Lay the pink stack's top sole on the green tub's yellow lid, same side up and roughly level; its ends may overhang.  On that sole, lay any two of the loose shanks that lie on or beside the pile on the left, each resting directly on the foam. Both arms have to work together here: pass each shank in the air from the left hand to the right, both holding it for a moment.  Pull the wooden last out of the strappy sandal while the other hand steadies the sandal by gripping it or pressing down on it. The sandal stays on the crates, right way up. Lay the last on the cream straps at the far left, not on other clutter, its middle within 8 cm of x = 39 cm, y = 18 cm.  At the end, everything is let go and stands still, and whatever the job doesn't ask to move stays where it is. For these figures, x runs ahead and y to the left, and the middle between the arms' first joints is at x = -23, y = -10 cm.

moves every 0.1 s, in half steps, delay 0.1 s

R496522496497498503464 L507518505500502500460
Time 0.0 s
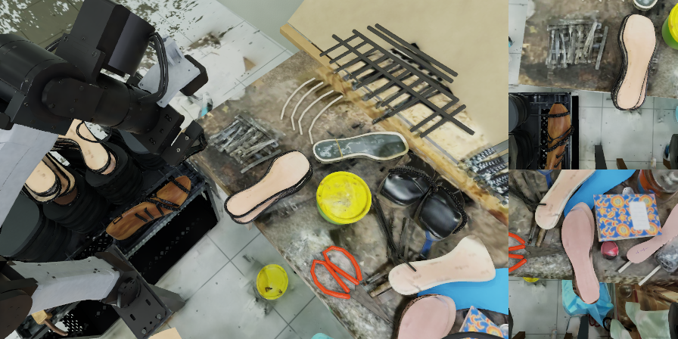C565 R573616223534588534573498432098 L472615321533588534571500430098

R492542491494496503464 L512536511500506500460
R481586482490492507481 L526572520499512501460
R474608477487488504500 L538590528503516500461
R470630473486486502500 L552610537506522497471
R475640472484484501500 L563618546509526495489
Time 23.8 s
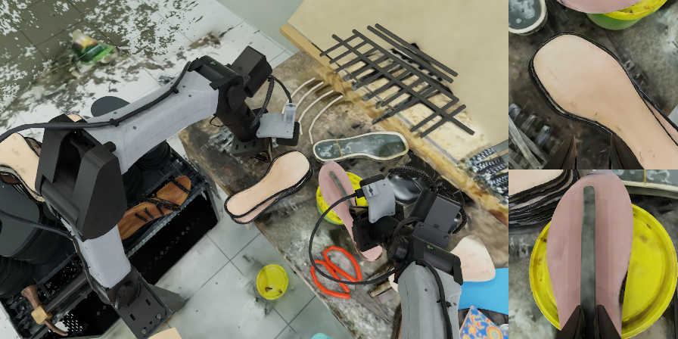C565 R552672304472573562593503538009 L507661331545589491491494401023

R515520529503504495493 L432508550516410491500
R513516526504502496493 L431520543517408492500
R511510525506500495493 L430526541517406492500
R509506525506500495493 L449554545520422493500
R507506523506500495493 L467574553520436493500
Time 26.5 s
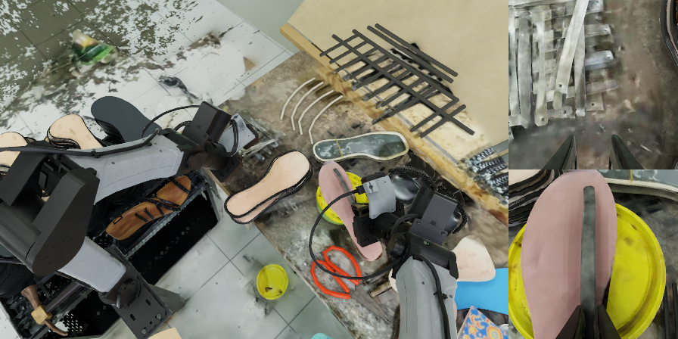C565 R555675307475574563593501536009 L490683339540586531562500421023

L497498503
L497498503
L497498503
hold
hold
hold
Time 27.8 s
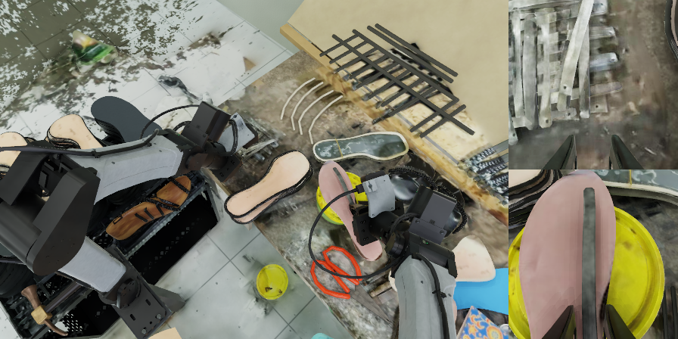C565 R555675307475573564593500536020 L490683340540586533562501422023

R478456487503486503500 L507548507
R453448478503480506500 L509544508
R441460473503484506500 L509528508
R435458475504488504500 L508516506
R447462480505490503500 L507508502
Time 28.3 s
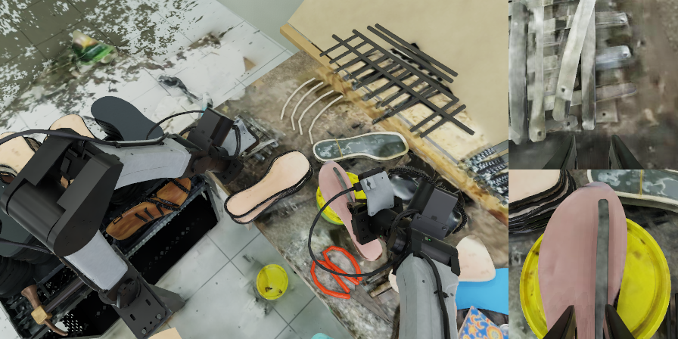C565 R553671307472573562592501540019 L490691341538586533563501422023

R468470485505494503500 L506508500
R487478488505496503527 L503508497
R491480487503498503527 L502510496
R492478488503498503514 L503510495
R494478487 L503510495
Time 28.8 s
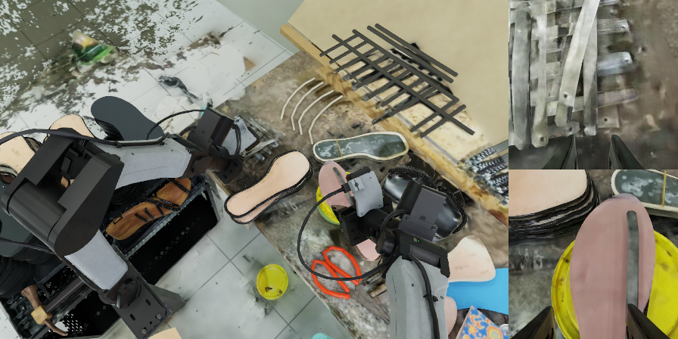C565 R546669306470573562590500543045 L490691342539586534563502423023

R494478487 L503510495
R494478487 L502510496
R494478487 L502510496
R494478487 L502510496
R494478487 L502510496
R494480487 L500510497
R493486490 L500510497
R495496494 L500510497
R496504493 L502510496
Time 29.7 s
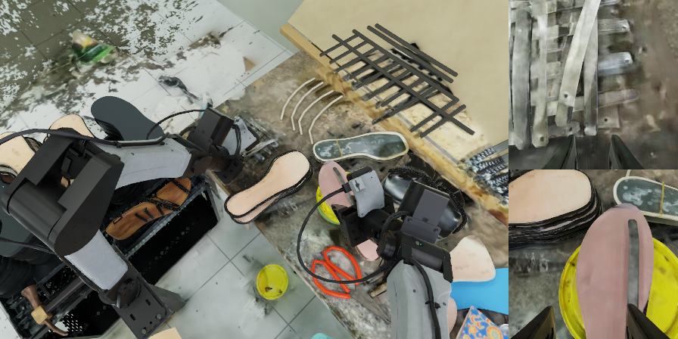C565 R546666306469571563590500544045 L490691342539586534564502423023

R497506494 L502510496
R497506494 L502510496
R497504494 L502510496
R497506494 L502510496
R497504494 L500510497
R497504494 L500508497
R497504494
R497504494
R497504494
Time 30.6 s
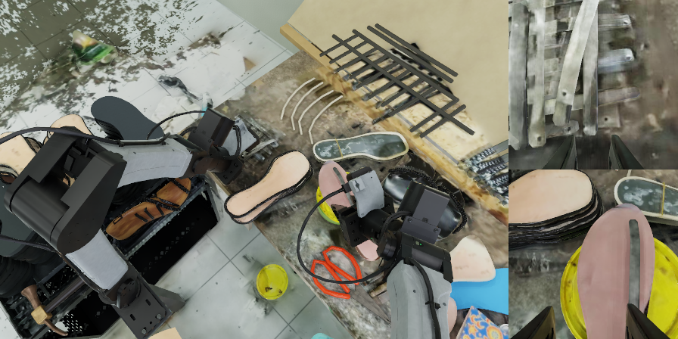C565 R545666306469571563590500544045 L490692342539586533564501423023

R497504494
R499502496
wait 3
L507500505
L515500511
L523498514
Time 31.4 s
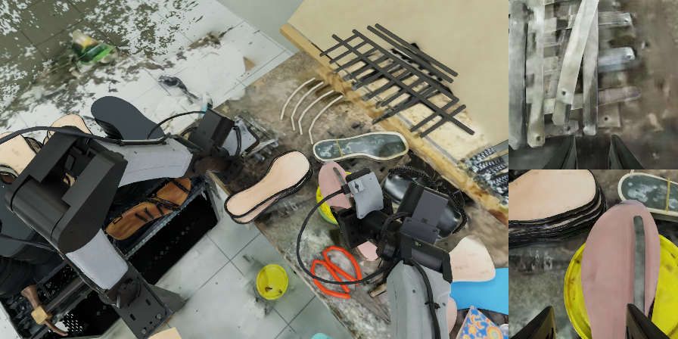C565 R545667305468572562590501544045 L490692342538586533564501423023

L530492521
L522492515
L514494509
L507496505
L507496505
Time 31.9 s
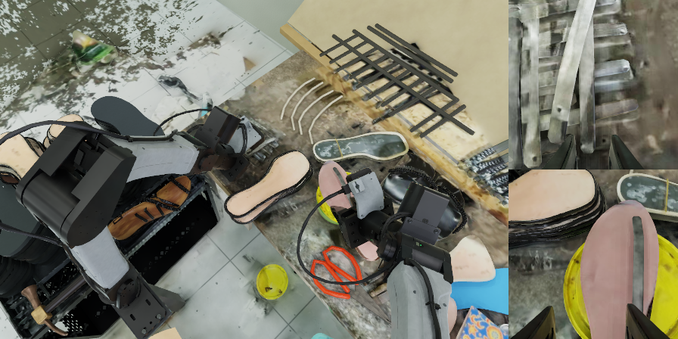C565 R545666305468572562590501544045 L493692344538586533564501423023

L507496505500502500476
L507496505500502500476
L507494505501502499492
L507494505501502499492
L507494505500502500492
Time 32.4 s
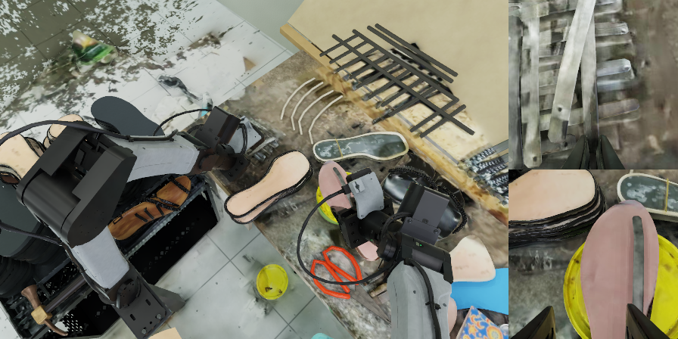C565 R545666305468572562590501544045 L493693344538586533564501423008

L507494505
L507494505
L508486500497502503492
L509480498494502508492
L510476481492502509492
L508476464492500509492
L506450465496504504492
L507412478501506499492
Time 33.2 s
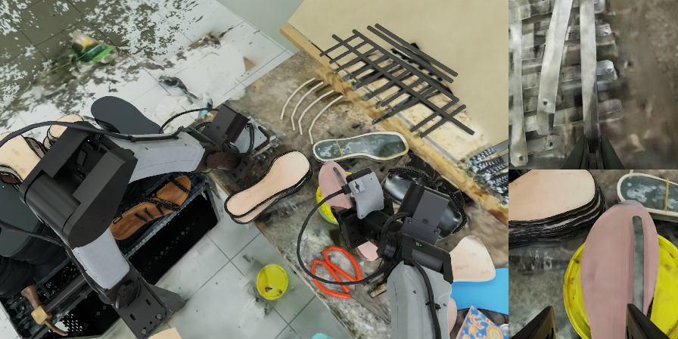C565 R545666305468572562590501544045 L495691341535589529563501422008

L513366491505518493492
L528334499509530489492
L540356488506552489492
L541396471502572493492
L536448457497584500492
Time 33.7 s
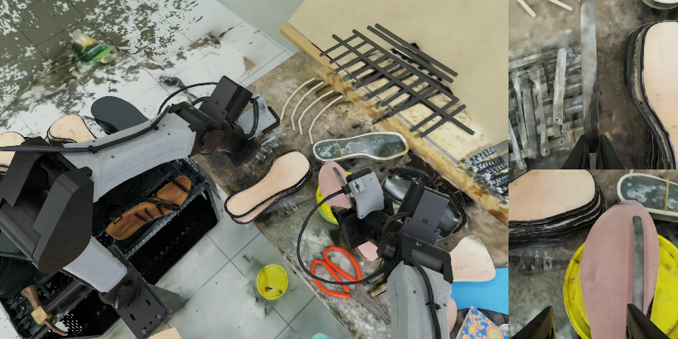C565 R545666305468572562590501544045 L501668342544585528551503414008

L540478451494592503492
L539496454494594503492
L539500454493596501492
L541496453496598498492
L542492451496598496492
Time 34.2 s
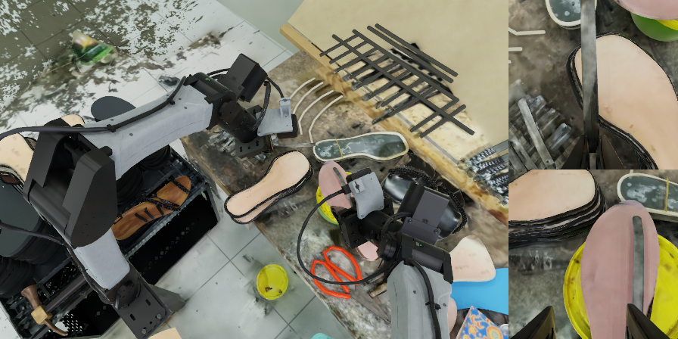C565 R545666305468572562590501544045 L511665338550587502501502400008

L541494450496598496492
L540496443493600498492
L546496432490600498492
L550496421489600499492
L550494406487578501492
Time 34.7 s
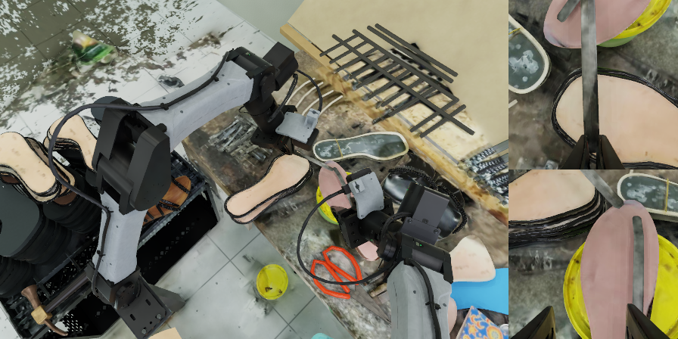C565 R545666305468572562590501544045 L523666335543587477447504415008

L550492397487558501492
L538488402484534501492
L534484421486518499492
L517486453487506501492
L504490472487502501492
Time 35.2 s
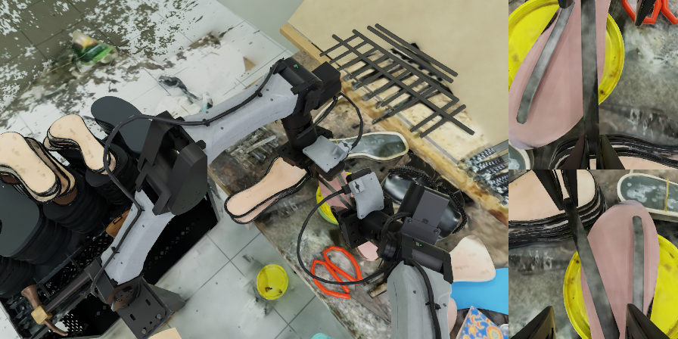C565 R545666305468572562590501544045 L534667321534587464423504436008

L497492484487498501492
L494492487487498501492
L494490487487498501492
L494490487487498501492
L494490487487498501492
L494490487487498501492
L492490485487498501492
L492492488490498501492
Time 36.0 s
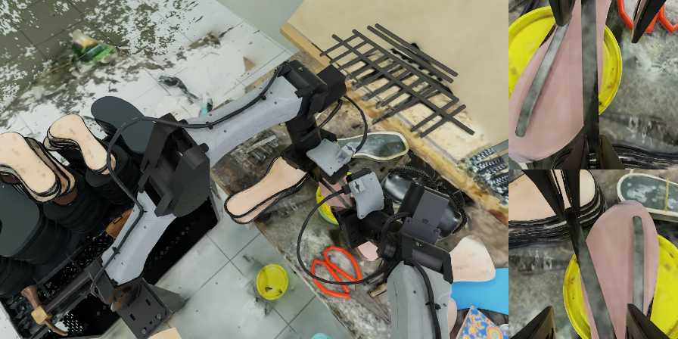C565 R545666305468572562590501544045 L535666319534587463422503437008

L493494490490498501492
L493494490491498502492
L495494491491498502492
L493494493493498501492
L493494493493500501492
L493496493493500501492
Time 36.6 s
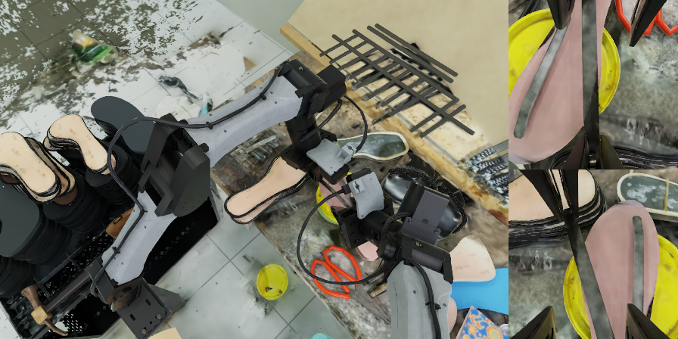C565 R545666305468572562590501544045 L535666319534586462423502436008

L493496493493500501492
L493494493493500501492
L493496493493500501492
L495496491493500501492
L495494494494500500492
L495496494494500500492
L495496494494500500492
L495496494493500501492
L495494494494500500492
R499502501505484503500 L496494493494500500492
R499502501510466505500 L496494493494500500492
R500502503512456508500 L495494494494500500492
R500508508512452508500 L495494494494500500492
R490520501505462509489 L495494494494500500492
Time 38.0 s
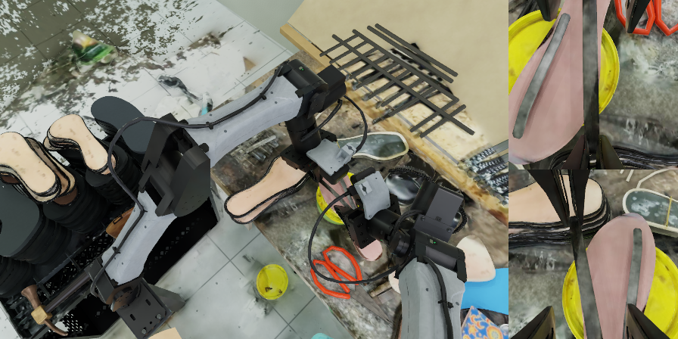C565 R547664306460567562583499555045 L535666319533586462423502436008

R483524496500474508489 L495494494494500500492
R482522495497484505494 L496494493494500500492
R489518499497492505500 L495496494494500500492
R493518504498494504500 L495496494
R494518505498496504500 L496496496
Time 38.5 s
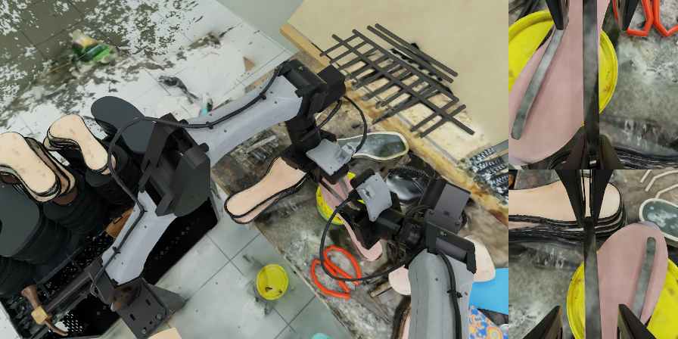C565 R546664305451565558576499565035 L535666318533586461423501436008

R496518504497496503486 L496496496
R497518505496498504486 L496496496
R497518505496498504492 L496496496
R497518505 L496496496
R497518505 L496498496
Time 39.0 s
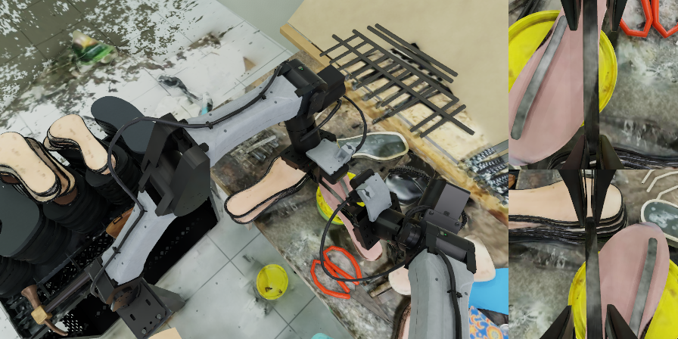C565 R545664305451565558576499565021 L535666318533586461423501436008

R497518505 L496496496
R497518505497498503480 L496496496
R497518505497498503480 L496496496
R497518505496498504493 L499498499
R497518505496498504493
R497518505496498504493
R497518505
R497518505
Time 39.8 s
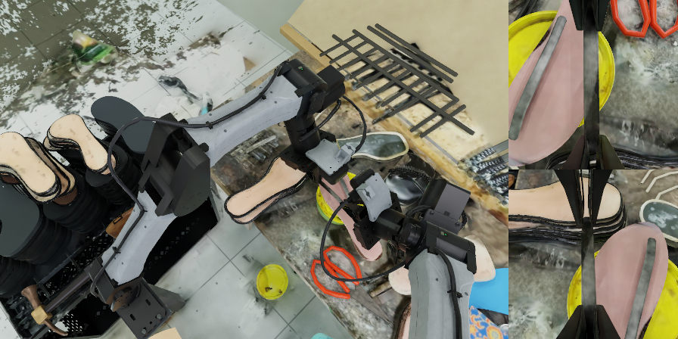C565 R546664305451565558576499565008 L535666318533586461423500436008

R496518504
R497518503 L500498497
R500516500 L500496494
R500514500 L500496494
R499514499 L500496494
R499514499 L500496494
R500514497 L500496494
R501514499 L500496494
R499514499 L500496494
R499514499 L500496494
R499514499 L502496496
R501514499 L502496496
R500514500 L502494496
R500514500 L502496496
R500514500 L502494496
R501514499 L502496496
R501514499 L502496496
R500514500 L502494496
R500514500 L502494496
R500514500 L502496496
R501514499 L502496496
R501514499 L502496496
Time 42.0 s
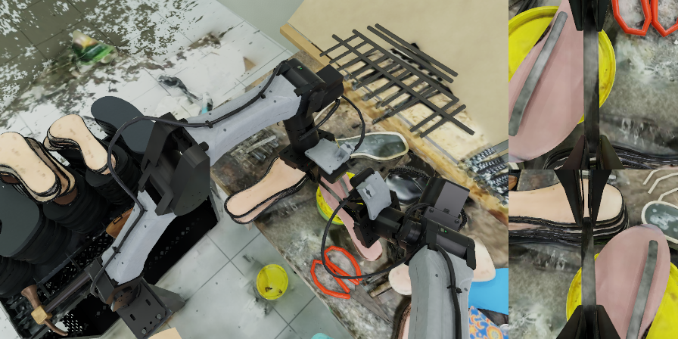C565 R545665306449564557575500566008 L534666319533586461424500435008

R501514499 L502496496
R501514499 L502494496
R501512499 L502494496
R501512499497500500514 L502494496
R501512499497500500513 L502496496
R500512497497502500511 L502494496
hold
R501492499 L497500503
R503492497 L496500504
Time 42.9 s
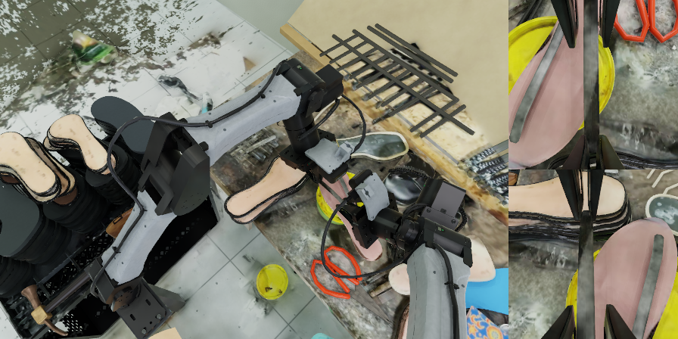C565 R545667306449565556575502566020 L535665318535584459423501437008

R503496497 L494502505503496506492
R501500499 L494502505504496504492
L494502505503496506492
R500498497 L496502504503498506492
R500498497 L494500505504498504492
R500498497 L495500507504496504492
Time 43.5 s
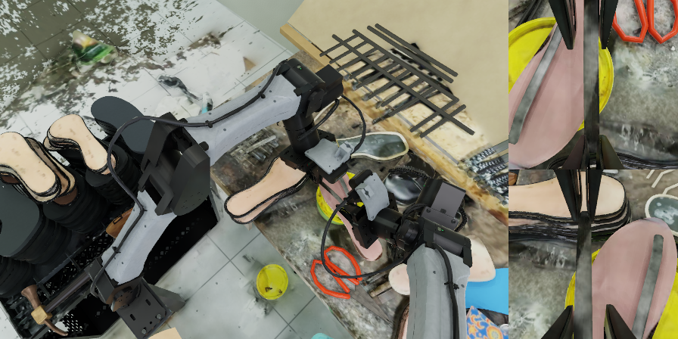C565 R545667306449565556575502566020 L535665317535584458423500437008

R501496499500500497480 L495500507504496504492
R503496497500502497480 L497502505504496504492
R504496499502502496493 L496500504503498506492
R504496499502502496493 L494502505503498506492
R504496499502502496493 L494500505503496506492
R503496500 L494500505504498504492
R503496500 L496502504503498506492
R503496500 L494500505503498506492
R504496499 L496500504504498504492
R504496499 L494500505504498504492
R504496499 L496500504504498504492
R504496499 L494500505503498506492
R504496499 L494502505503498506492
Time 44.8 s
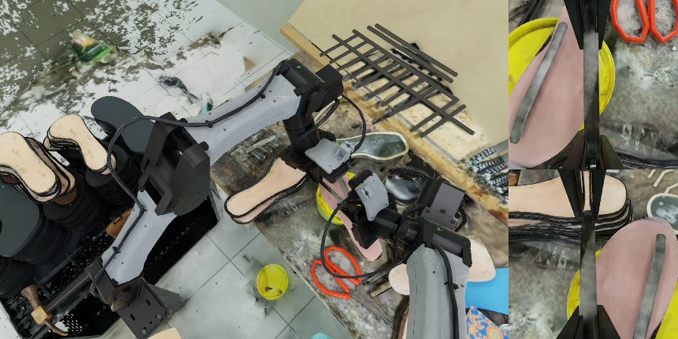C565 R545668305448565556575503566008 L535665318535584458423501437008

R504496499 L494500505503496506492
R503496497 L494500503
R503494497 L494500503
R503494497 L494500503
R503494497 L494500503
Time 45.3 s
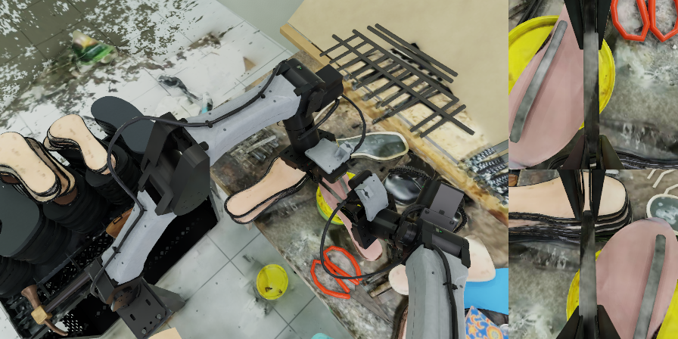C565 R545668306448564557575502566008 L535666318535584459423501437008

R503494497 L494500503
R503494497 L494500503
R503494497 L496500504
R503494497 L494500503
R504494499 L494500503
R503496500 L496500504
R503496500 L494502505504498504492
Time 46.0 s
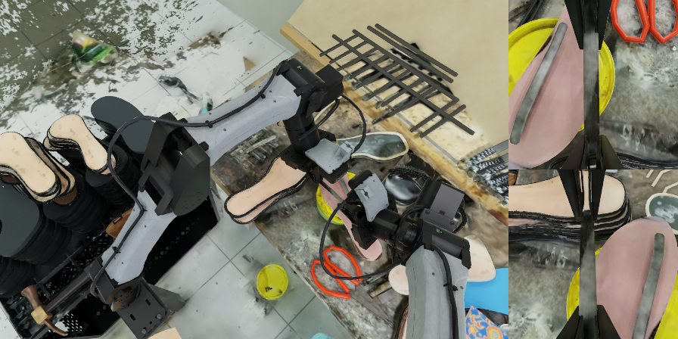C565 R545668305449565557575502566008 L535665318535584458423501437008

L494502505504498504492
L494500505504498504492
L494502505504498504492
L494502505504498504492
L494502505504498504492
L494500505504498504492
L494502505504498504492
L496502504504498504516
L494502505504498504516
R499496501 L494502505504498504513
R496492504 L494500505
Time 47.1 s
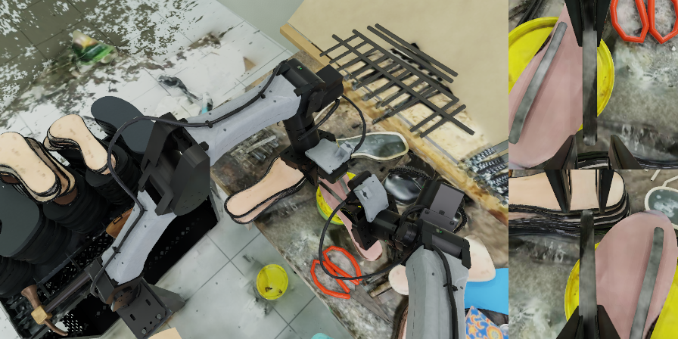C565 R546668305451567556576501565008 L535665318535584458423500436023

R494490505504498504493 L496500504
R494488505505498506493 L497500505
R494488505505498506493 L489484512
R494488505505498506493 L483468520
R493488507505498506493 L454446533507488505540
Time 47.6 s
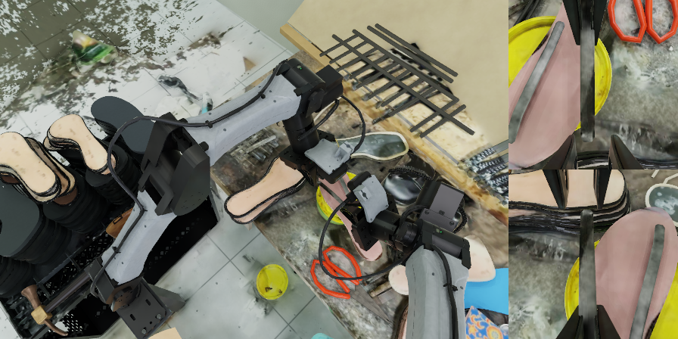C565 R546669304452568555576501565008 L534665317534584458423499436023

R493488507505498506493 L425436545508478506540
R495490507503518503493 L379454544511456515524
R498494507500536503493 L351460537513438518500
R502500509499556501493 L341468532520426520500
R505500520499566499493 L354474544527422516500
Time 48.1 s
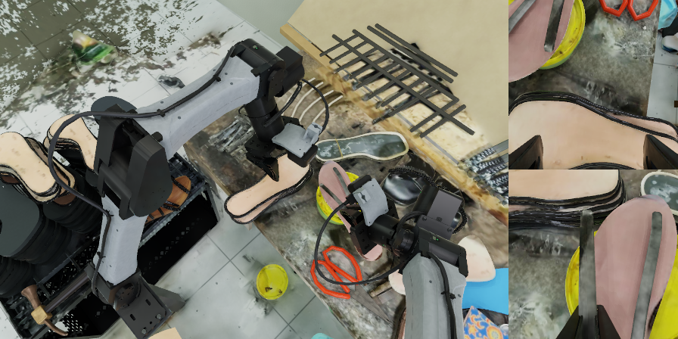C565 R546670302458570558582501558008 L513657321534587465440492421065

R508510533499550499493 L360486553529420517500
R513516539499534499493 L358496557526418520500
R518520535500520500493 L354504550524416521500
R514526528500512503493 L352506541526416523500
R510530526501506504493 L350516527524416524500
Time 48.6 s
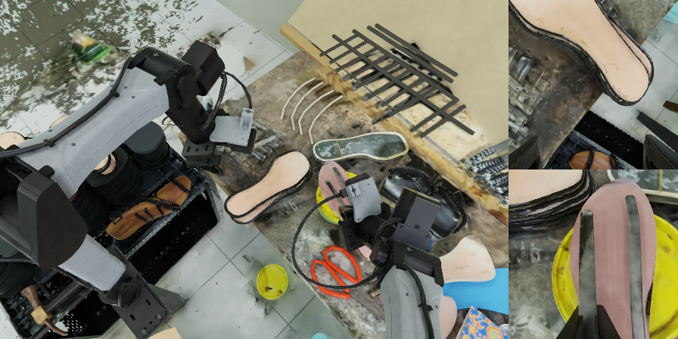C565 R546671304475574562592499539008 L485654325534593490481496402065

R503532524503504506493 L350520521524416524500
R500526521504502507493 L351534510524416524500
R500518521504502507493 L351542502524416527500
R498516518504502507493 L358544498526422525500
R498518518504502507493 L365540500524426524500
